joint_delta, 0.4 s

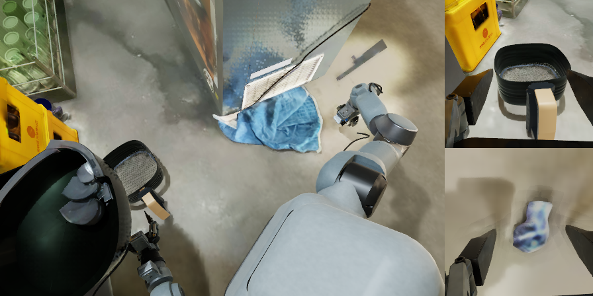R joints -86 40 39 32 -46 27 -36, -10 -779 12, -6 -16 -99, 93 -36 0, 71. L joints 89 -56 -19 -124 -25 23 -4, 435 135 339, 83 -36 -42, -40 -92 0, 71. Camera 158 28 1333, 17 -25 -95, -82 -57 0

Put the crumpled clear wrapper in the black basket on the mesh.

R498500501502500499499448 L500500500500500500500499
